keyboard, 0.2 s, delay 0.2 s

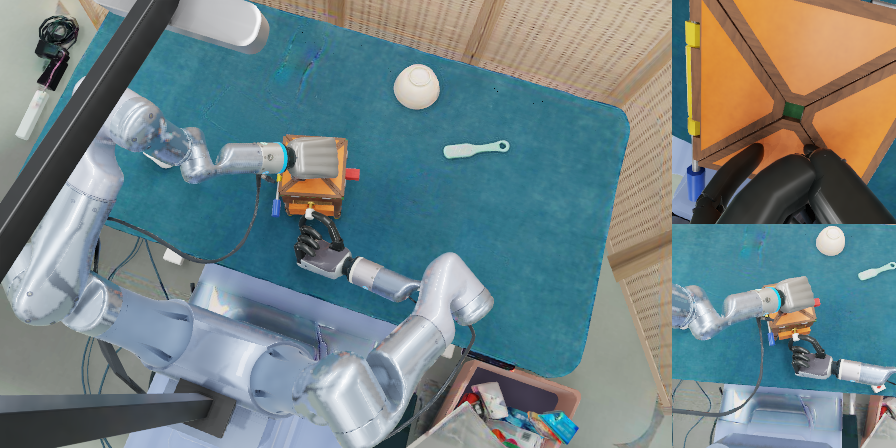R -53 1070 357, -17 -24 96, -71 70 6, 17, tips -19 92 113, -40 106 142, -39 76 93, -50 75 74, -64 75 60. L -47 1053 434, -10 99 -11, 98 11 15, 28, tips 11 94 121, 34 115 148, 30 72 85, 43 78 70, 57 75 56. Camera 1224, 0 95 30, 100 0 0

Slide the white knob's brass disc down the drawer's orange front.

R> d1 f4 s1 k1 q1 x17 L> z4 index 0 1 0
